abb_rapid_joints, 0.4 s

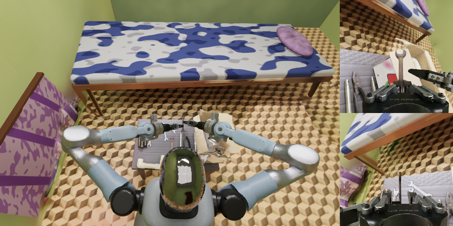R joints -119 -28 81 119 146 -10 16, 508 -66 276, 51 62 -60, 22 -77 -60, 32. L joints 130 42 -86 -115 -150 1 -8, 493 -44 253, 42 -75 -51, -26 -64 72, 7. Camera -116 40 1278, 57 0 -82, 2 -100 1
T_ROB_R: MoveAbsJ [-119.2,-28.3,81.1,119.4,145.6,-10.2,16.4], vmax, fine, tool0;
T_ROB_R: g_MoveTo 32.1;
T_ROB_L: MoveAbsJ [130.0,41.8,-86.1,-115.4,-149.9,1.3,-8.0], vmax, fine, tool0;
T_ROB_L: g_MoveTo 7.5;

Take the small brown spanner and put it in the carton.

T_ROB_R: MoveAbsJ [-122.9,-33.5,81.6,116.4,145.8,-6.8,15.1], vmax, fine, tool0;
T_ROB_R: g_MoveTo 0.0;
T_ROB_L: MoveAbsJ [131.9,41.0,-88.3,-115.4,-149.0,2.0,-9.2], vmax, fine, tool0;
T_ROB_L: g_MoveTo 0.0;
